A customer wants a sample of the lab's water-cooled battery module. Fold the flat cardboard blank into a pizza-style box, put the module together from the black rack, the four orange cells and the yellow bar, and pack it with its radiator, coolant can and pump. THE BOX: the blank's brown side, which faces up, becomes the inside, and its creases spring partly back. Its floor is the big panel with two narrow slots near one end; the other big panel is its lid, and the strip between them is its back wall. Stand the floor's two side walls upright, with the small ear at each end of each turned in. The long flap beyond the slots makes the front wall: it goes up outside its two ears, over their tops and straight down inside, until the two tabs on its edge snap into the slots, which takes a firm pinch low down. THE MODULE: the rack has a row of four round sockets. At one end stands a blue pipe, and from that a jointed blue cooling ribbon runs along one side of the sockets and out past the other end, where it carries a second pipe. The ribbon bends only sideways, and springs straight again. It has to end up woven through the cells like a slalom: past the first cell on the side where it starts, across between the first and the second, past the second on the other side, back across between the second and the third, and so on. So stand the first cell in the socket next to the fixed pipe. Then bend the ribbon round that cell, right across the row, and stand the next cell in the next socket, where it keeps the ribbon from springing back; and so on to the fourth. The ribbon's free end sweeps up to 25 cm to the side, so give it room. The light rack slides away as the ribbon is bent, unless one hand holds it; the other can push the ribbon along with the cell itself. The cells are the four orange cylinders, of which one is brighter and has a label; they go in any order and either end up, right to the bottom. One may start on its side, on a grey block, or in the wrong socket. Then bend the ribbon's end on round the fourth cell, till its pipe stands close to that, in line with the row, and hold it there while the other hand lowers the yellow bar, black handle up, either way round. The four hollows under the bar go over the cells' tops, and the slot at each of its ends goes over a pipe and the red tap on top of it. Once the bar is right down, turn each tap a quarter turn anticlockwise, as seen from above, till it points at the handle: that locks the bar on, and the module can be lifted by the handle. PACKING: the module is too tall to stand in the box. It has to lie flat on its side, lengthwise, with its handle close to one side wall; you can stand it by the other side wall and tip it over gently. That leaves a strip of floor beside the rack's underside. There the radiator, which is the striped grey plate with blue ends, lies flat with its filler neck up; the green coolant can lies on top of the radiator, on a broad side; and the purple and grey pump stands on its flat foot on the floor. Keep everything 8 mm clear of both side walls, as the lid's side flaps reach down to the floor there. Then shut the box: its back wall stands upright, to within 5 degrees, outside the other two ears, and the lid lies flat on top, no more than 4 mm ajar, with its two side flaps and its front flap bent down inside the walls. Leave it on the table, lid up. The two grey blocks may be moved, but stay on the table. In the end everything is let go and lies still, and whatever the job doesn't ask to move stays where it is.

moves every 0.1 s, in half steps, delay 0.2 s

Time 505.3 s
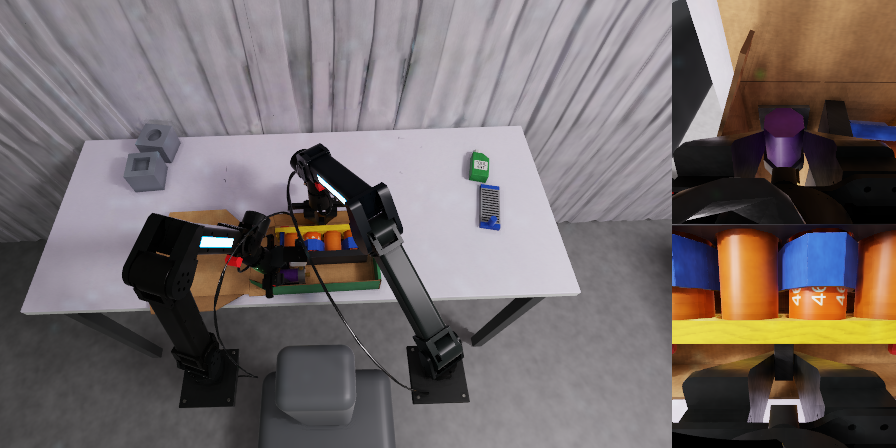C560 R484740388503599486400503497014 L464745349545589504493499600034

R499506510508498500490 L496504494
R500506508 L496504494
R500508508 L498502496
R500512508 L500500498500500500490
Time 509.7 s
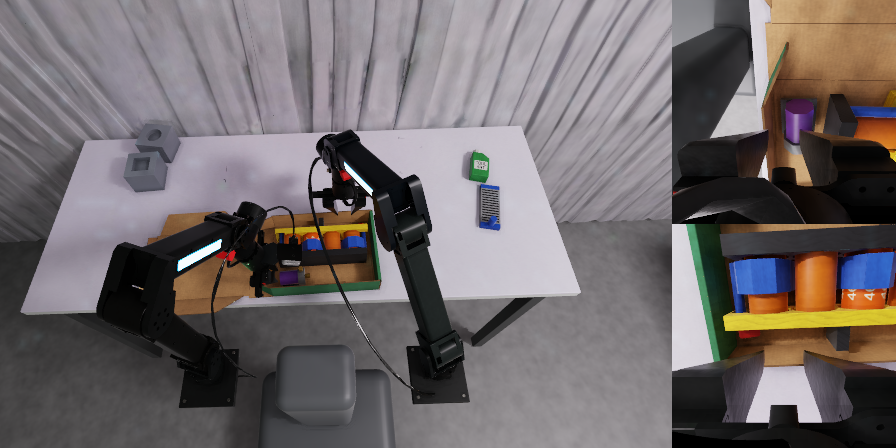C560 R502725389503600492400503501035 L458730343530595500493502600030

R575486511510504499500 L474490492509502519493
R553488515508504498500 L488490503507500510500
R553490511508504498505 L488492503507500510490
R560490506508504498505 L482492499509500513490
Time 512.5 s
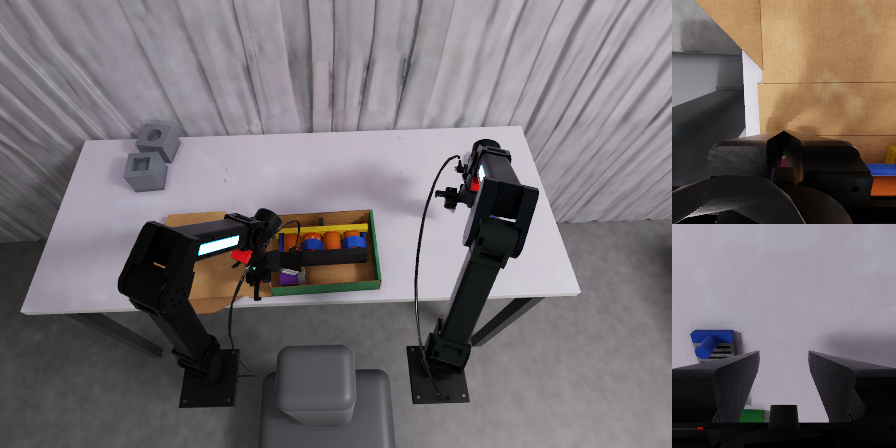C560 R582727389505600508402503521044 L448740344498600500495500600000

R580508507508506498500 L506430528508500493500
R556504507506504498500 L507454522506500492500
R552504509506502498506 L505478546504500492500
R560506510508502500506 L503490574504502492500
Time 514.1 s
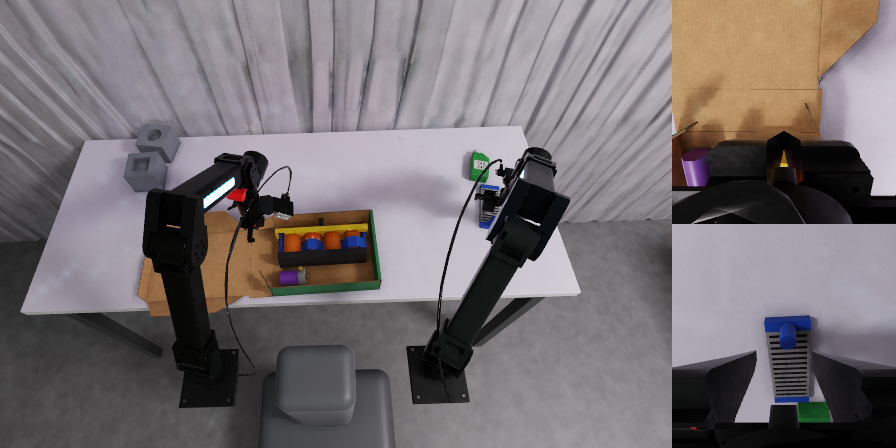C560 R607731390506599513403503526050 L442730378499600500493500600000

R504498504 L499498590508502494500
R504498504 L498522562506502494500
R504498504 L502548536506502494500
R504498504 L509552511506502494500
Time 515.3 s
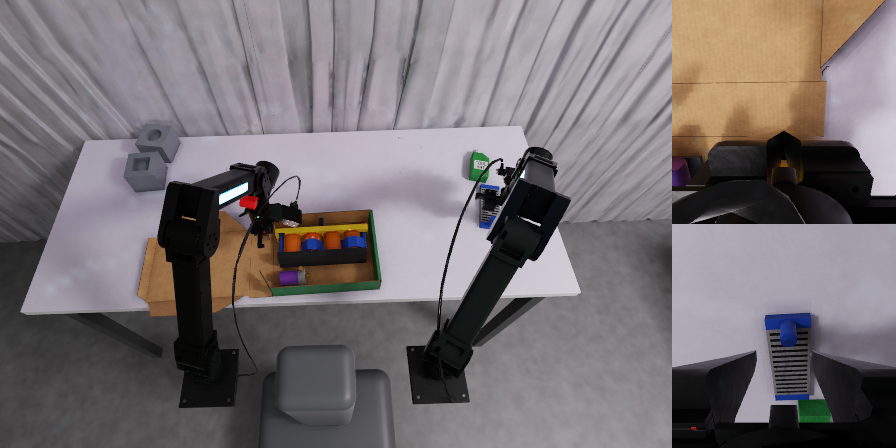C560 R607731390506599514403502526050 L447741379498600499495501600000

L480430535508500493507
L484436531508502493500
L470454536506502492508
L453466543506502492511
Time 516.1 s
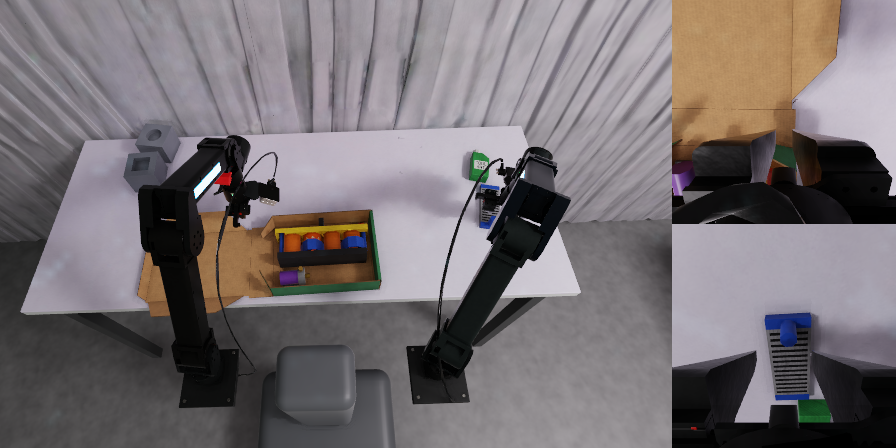C560 R607731390506599514403502526050 L432726386498600500493500600016

L445472549508502494506
L464480536508502494500
L474484530508502494513
L478484533508502494513
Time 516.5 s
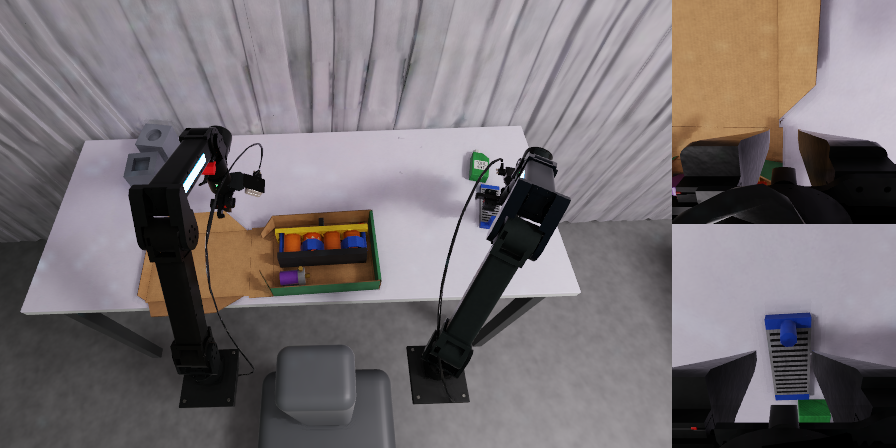C560 R607731390506599514403502526050 L422722391499600499493500600027

L474486534508502494507
L480488531506502494500
L486488527506502494500
L490488525508502494500
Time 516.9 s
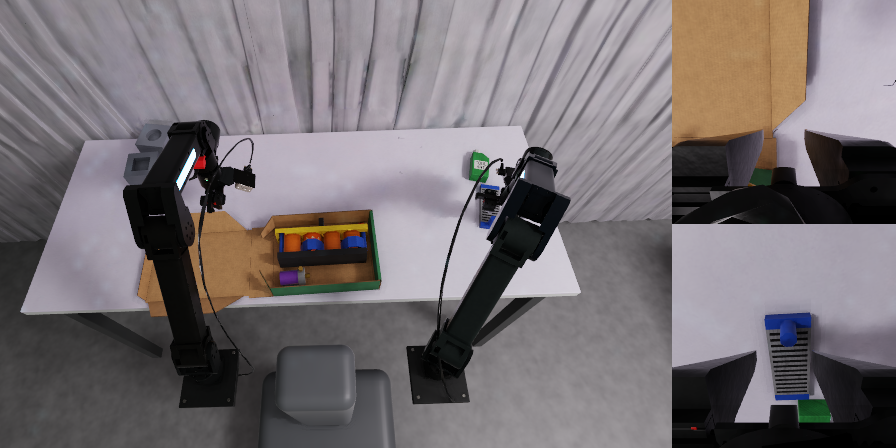C560 R607731390506599514403502526050 L418721393499600499493501600040

L492490526508502494500
L492492526508502494500
L490492525508502494500
L490490525508502494500
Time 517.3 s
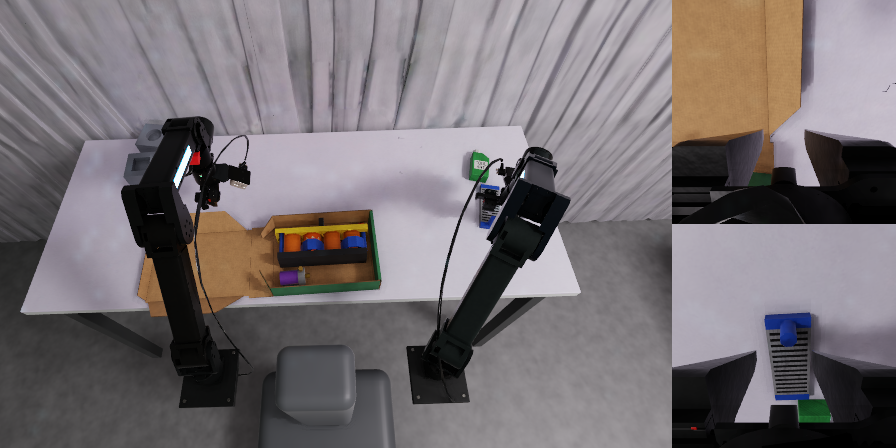C560 R607731390506599514403502526050 L415720394499600499494501600040

L497492524508500494500
L503494520508500494500
L505494520510500495500
L505494520510502495500
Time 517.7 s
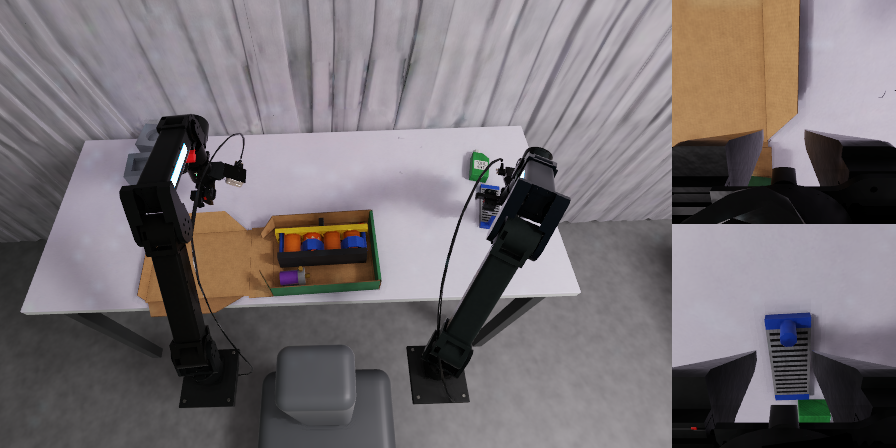C560 R607731390506599514403502526050 L413719395499600499494501600040

L505494520510502495500
L505492522510500495500
L505492522510500495500
L505492522510500495500
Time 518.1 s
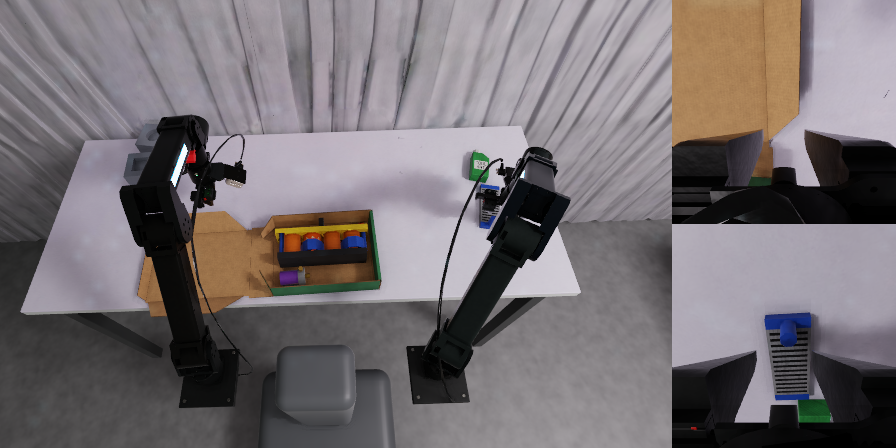C560 R607731390506599514403502526050 L413719395499600498494502600040

L505492522510500495500
L505492522510500495500
L505492520510500495500
L505496516508500496500
L503496510
L504496508
L502496506
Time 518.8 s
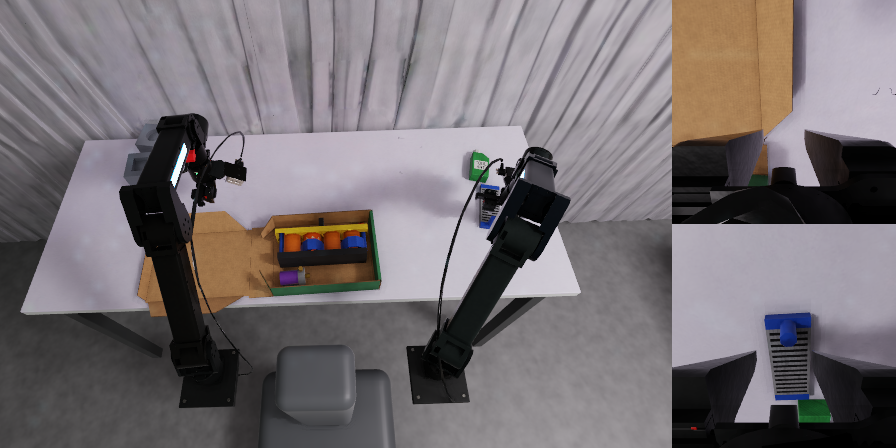C560 R607731390506599514403502526050 L413719397500600501494499600040

L502496506
L502496506
L502496508
L502496508
L502496506
L502496506
L502496506
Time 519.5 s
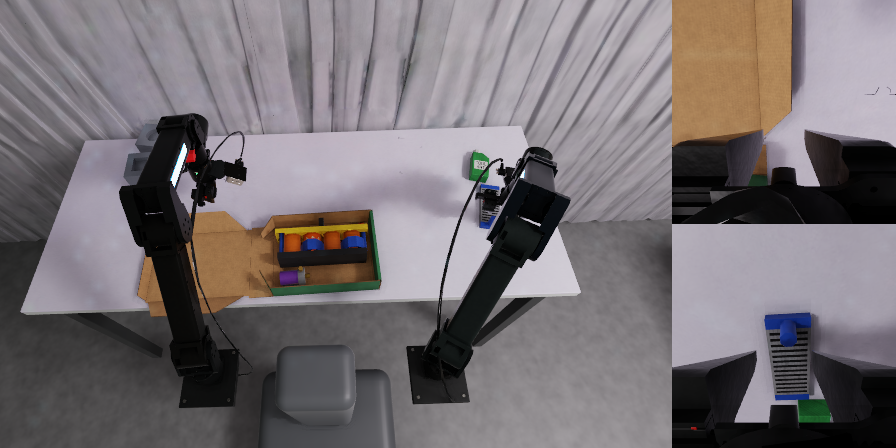C560 R607731390506599514403502526050 L413719397501600502494498600040

L502496504
L500498504
L500498504
L502498504
L502498504
R498528502502502500500
R496554504502502502500
R494562504
R496552506
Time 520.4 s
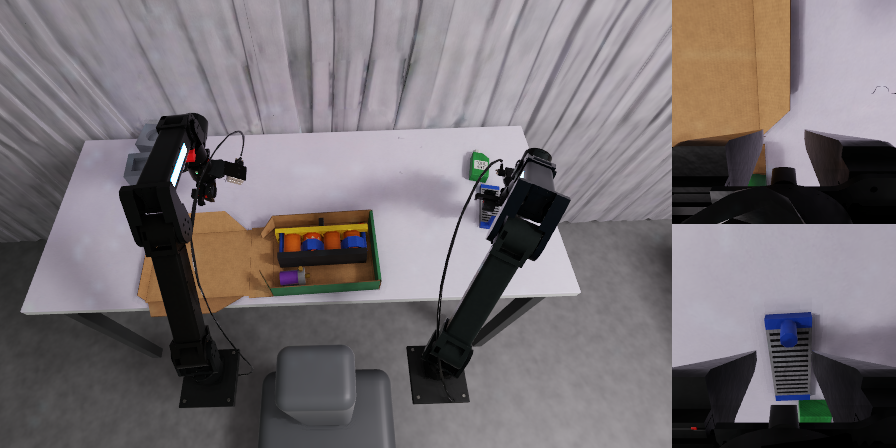C560 R607733391506599515404502526050 L413719397501600502494498600040

R500534508500500500460
R500526506500500500460
R500514502500500500465
R500504502500502500483
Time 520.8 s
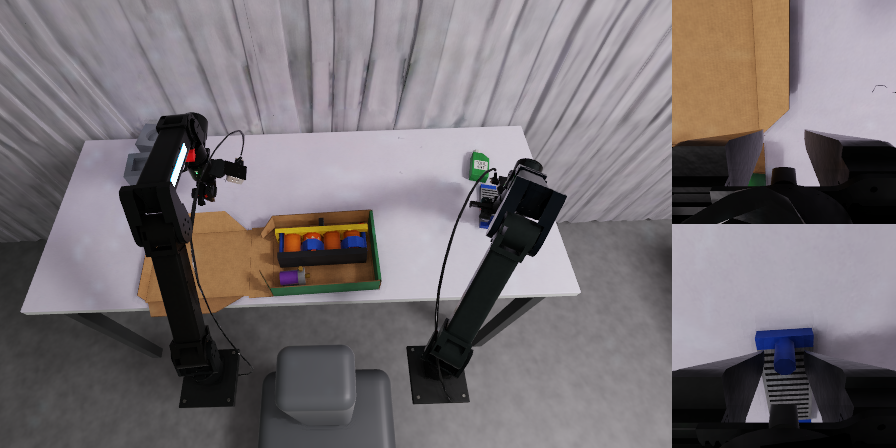C560 R606743391505599514404501527027 L413718398501600503494497600040

R500506502500502500483
R500506502500500500483
R500506500
R500506500
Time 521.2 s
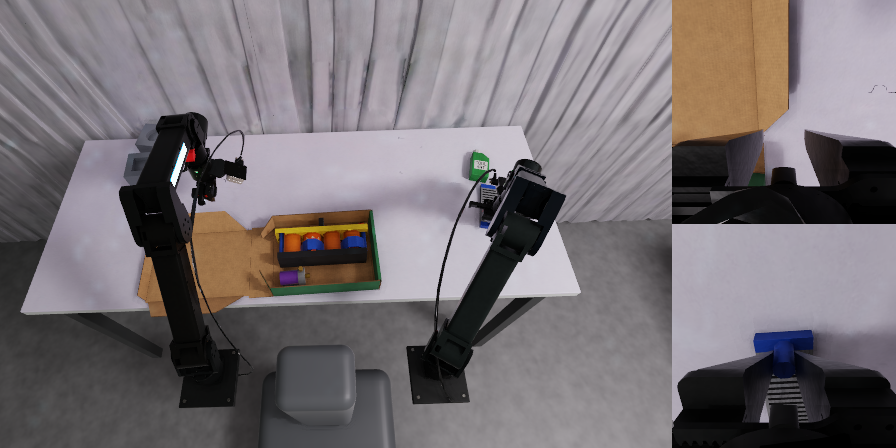C560 R606743391505599514404501527018 L413718398501600503494497600040

R500506500
R500506500
R500496500
R500486500
R498452498
R498418498
R492404498502496498490
R482414493502490498490
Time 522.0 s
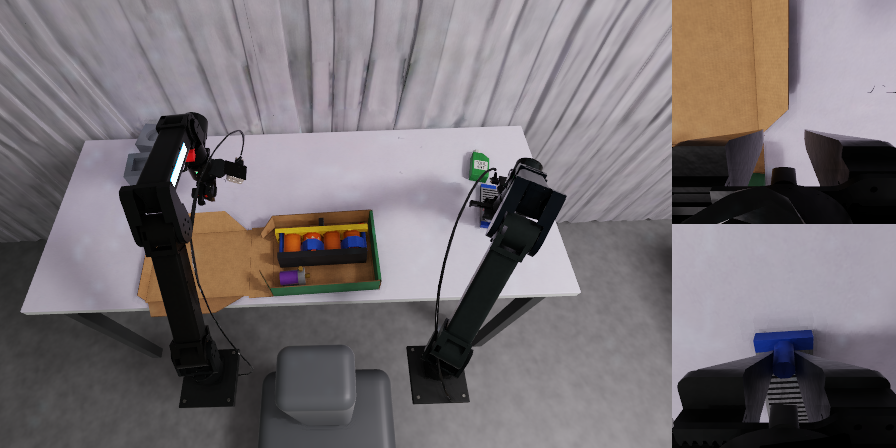C560 R606737391505599514404501527018 L413718398501600503494497600040

R455444477498476500490
R438462472500466500490
R428474470500458500490
R427476474502458500490
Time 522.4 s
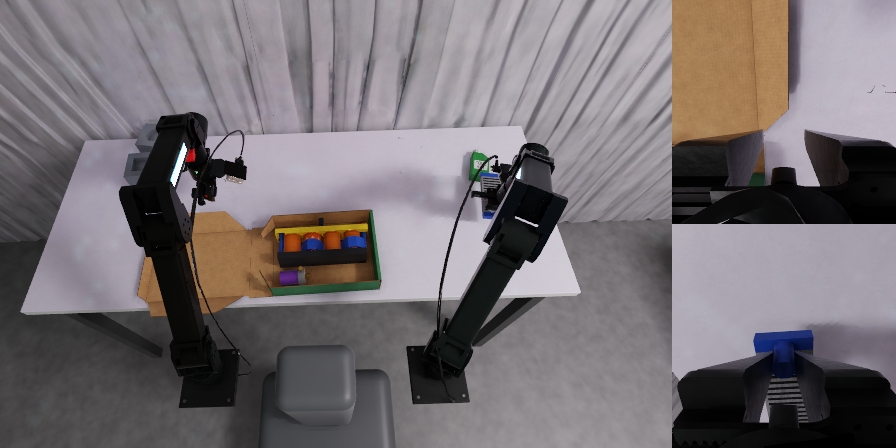C560 R601726389505599515402502518018 L413718398501600503494497600040

R457480487502472500490
R455482487504472500490
R443484476502468498490
R449484483502474500490
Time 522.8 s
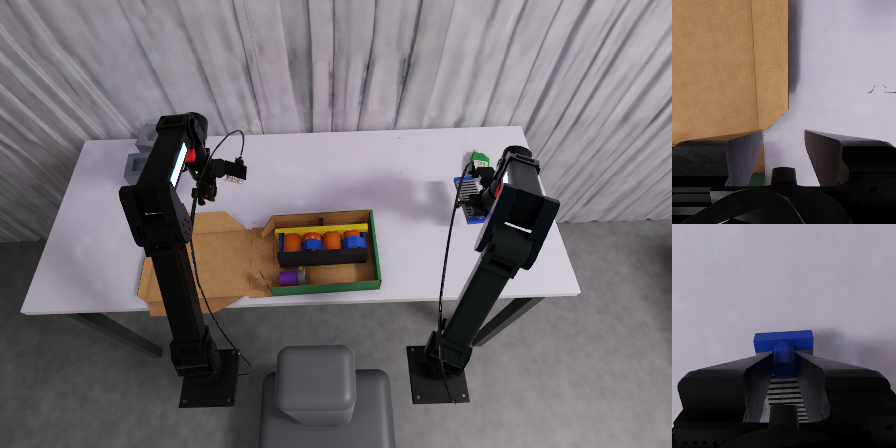C560 R590724384501599515400501496018 L413718398501600503494497600040

R449488485504472500490
R441490476502468500490
R449490481502472500490
R447490483504472500490
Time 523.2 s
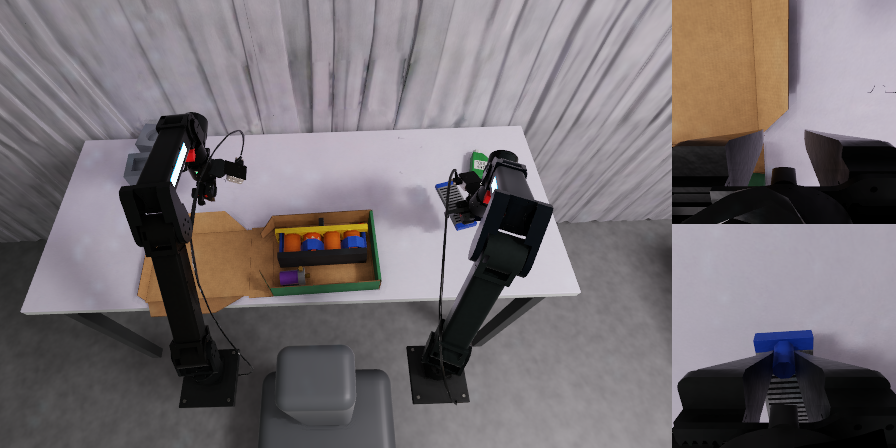C560 R580723380498599514402501478018 L413718398501600503494497600040

R441492476504468500490
R447490481502472500490
R445490483504472500490
R439492476502470500490
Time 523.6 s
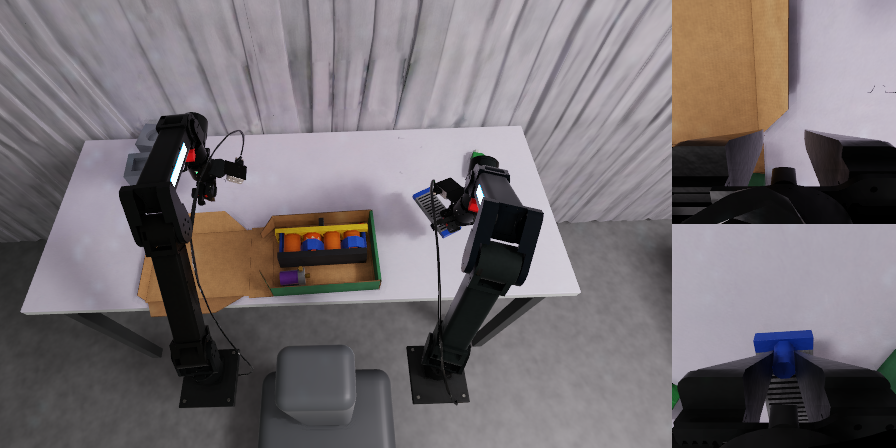C560 R568723375495599514409501458018 L413718398501600503494497600040

R447492481502474502490
R447492479502472502490
R437492474502468500490
R445492479502472502490
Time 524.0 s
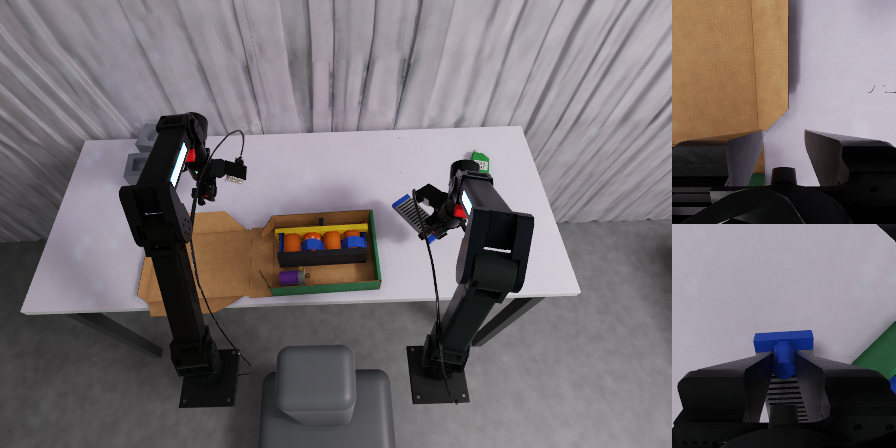C560 R559723371493599513417502445018 L413718398501600503494497600040

R445492479502474502490
R437492474502470502490
R447492477502474502490
R447494477502472502490
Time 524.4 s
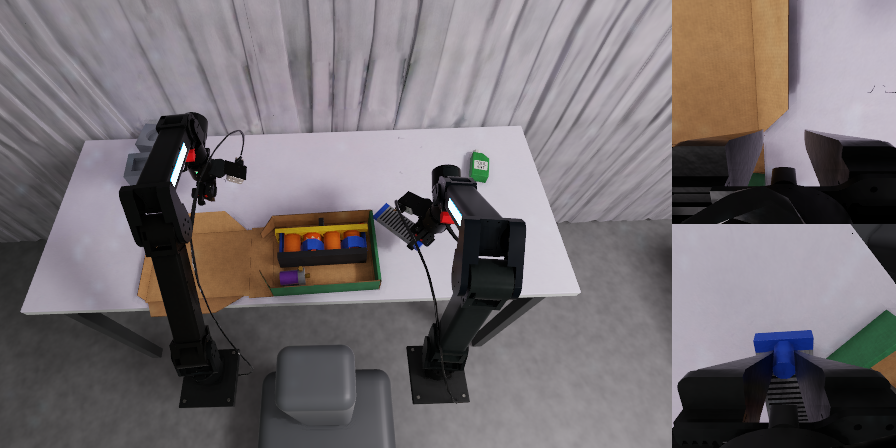C560 R549723367491599512428502430018 L413718398501600503494497600040

R440494472502468500490
R445492477502474500490
R447492479502474502490
R439494474502470502490
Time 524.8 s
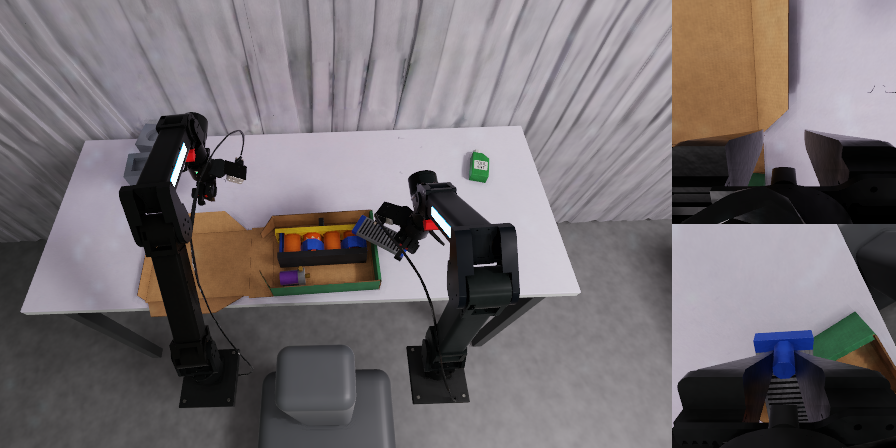C560 R538723362489599510443502418018 L413718398501600503494497600040

R447494477500474502490
R451492477500476502490
R451492477500476502490
R451492475500476502490
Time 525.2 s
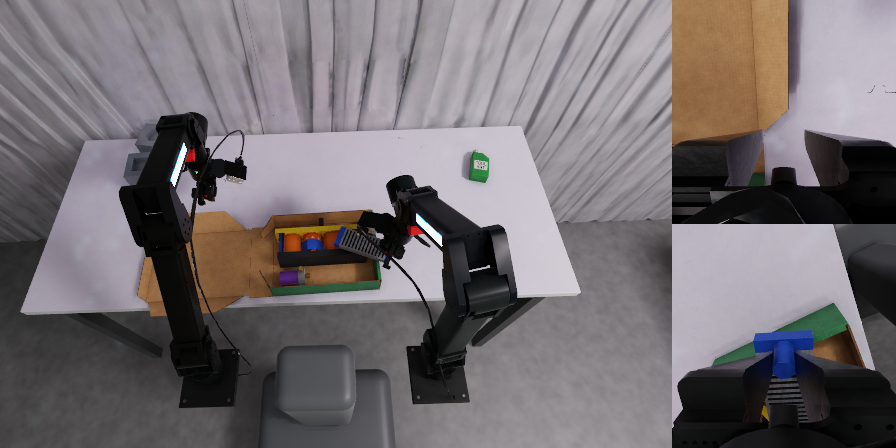C560 R528723359487599508458502409018 L413718398501600503494497600040

R469492482500482502490
R475494484500482502490
R475496484500482502490
R475496484500482502490
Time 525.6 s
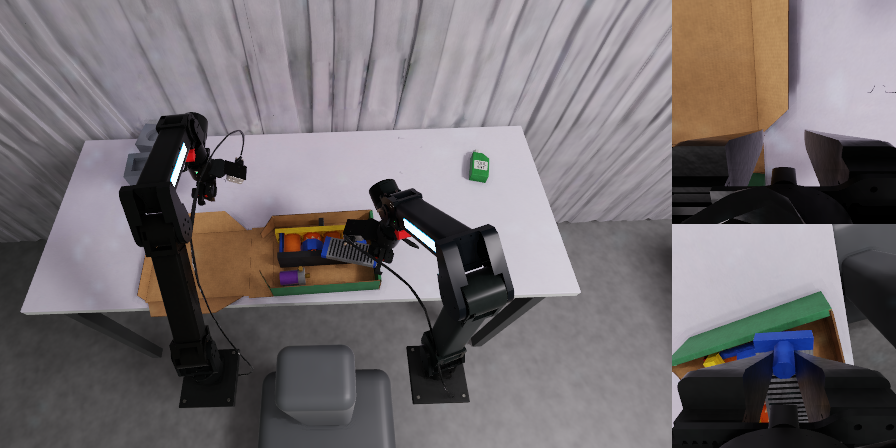C560 R521723355487599507471503404018 L413718398501600503494497600040

R481498489500486502490
R483498491500486504490
R485496491500490504490
R488500493500482502490
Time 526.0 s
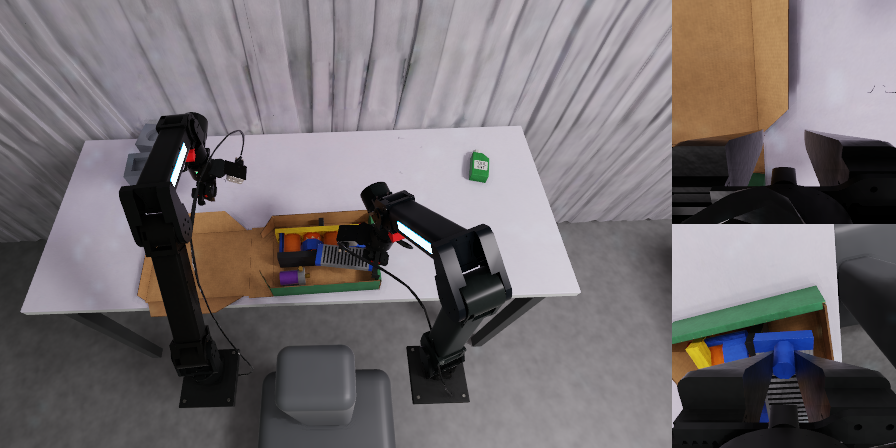C560 R518723354487599506480503402018 L413718398501600503494497600040

R492506494500472502490
R494506496500472502490
R494500498500482504490
R494496498500492504490
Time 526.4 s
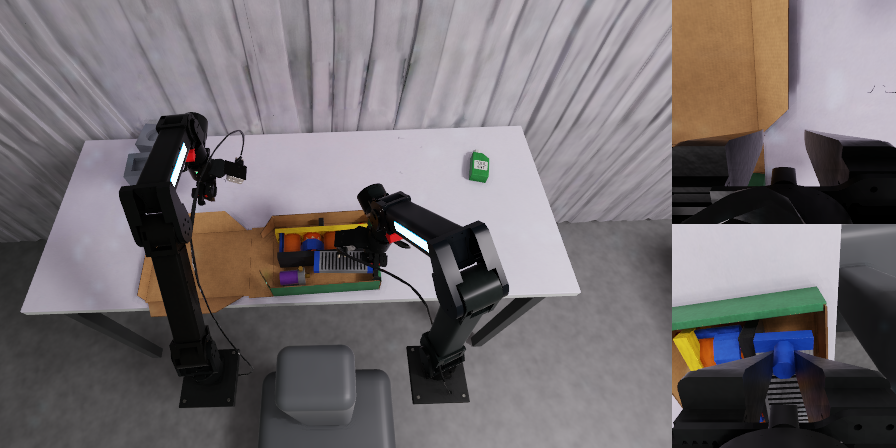C560 R516725353486599504492503400018 L413718398501600503494497600040

R496492498
R496492498
R496492496
R496492496
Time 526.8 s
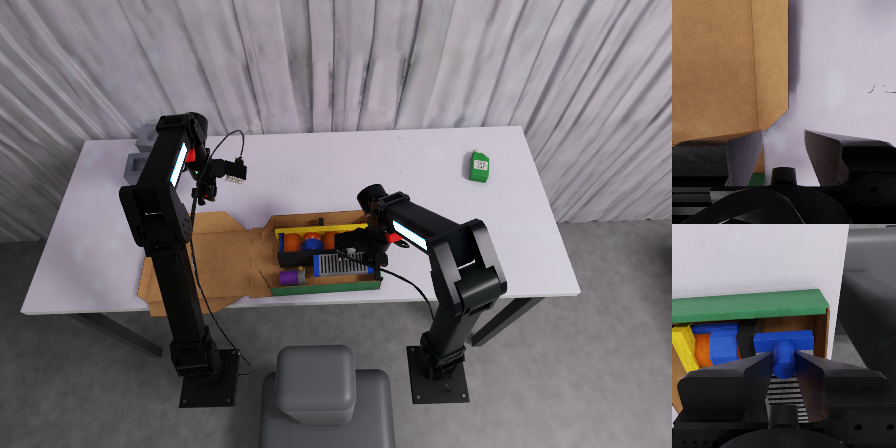C560 R516725353486599503498503400018 L413718398501600503494497600040

R496492498
R496492496
R496492496
R496492496
R496492496
R496492496
R498494498
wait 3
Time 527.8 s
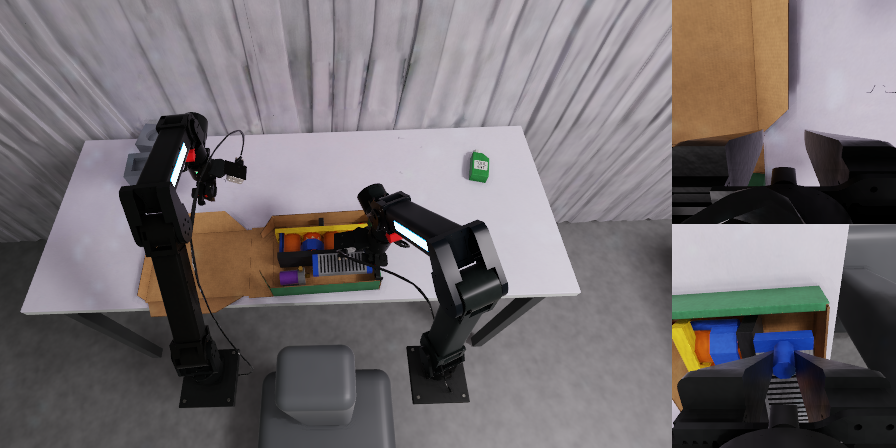C560 R516725353484599503498503400018 L413718398501600503494497600040

hold
R500524502
R500548506
R500562506
R500554508502498500490
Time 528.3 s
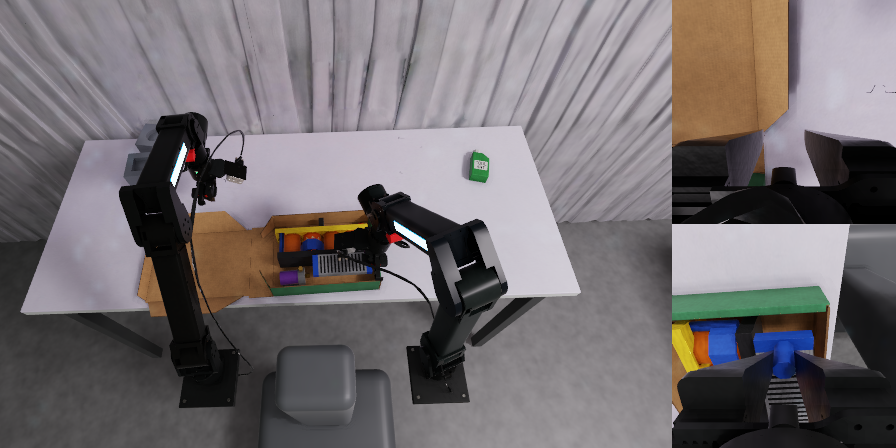C560 R516727353484599503498503400018 L413718398501600503494497600040

R500538506
R500532504
R500530502
R502528500
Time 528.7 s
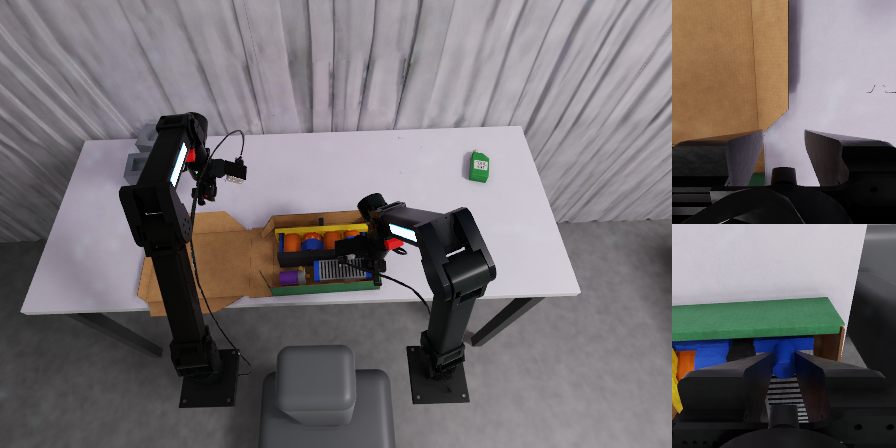C560 R516736354484599503499503400018 L413718398501600503494497600040

R500520500
R500516500
R500518500
R502520498
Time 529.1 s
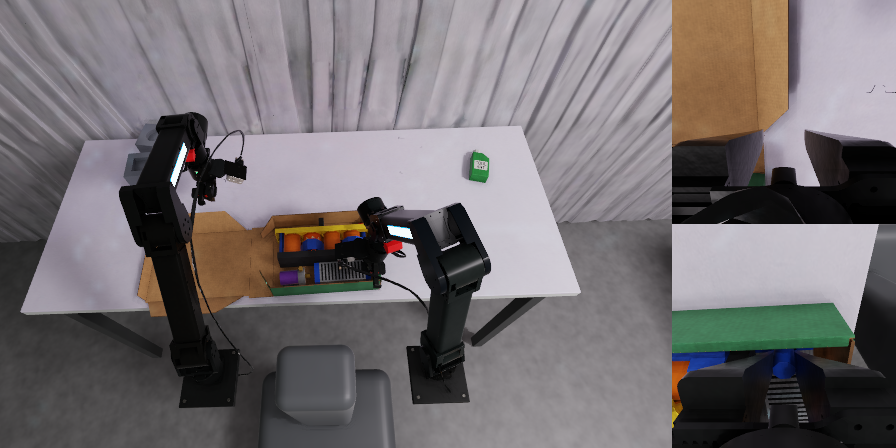C560 R516740354484599503499503400018 L413718398501600503494497600040

R502520496
R504518494498500498490
R508516494
R510512495
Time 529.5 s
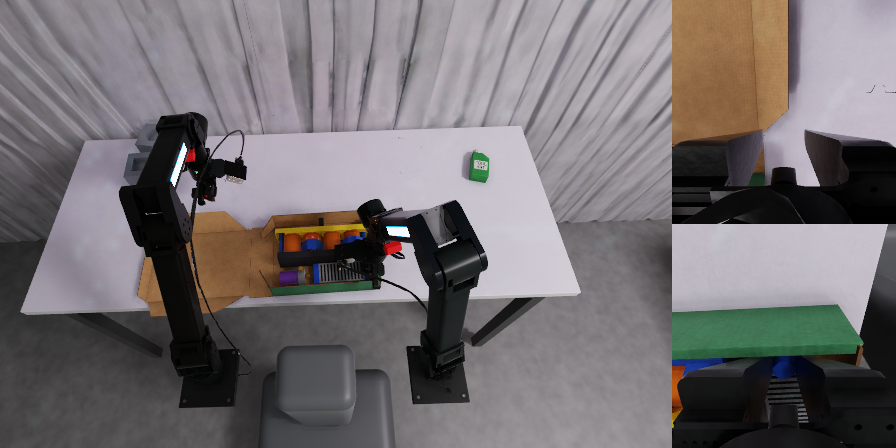C560 R515742354483598504499503400018 L413718398501600503494497600040

R510510495498500494490
R510510495498500494490
R510510495498500494490
R510510495
R510510495
R510510497
R510510497
R510510497
R510510495
R510510495
R506506498500500498516
R502504502502500500516
R504502502502500498512
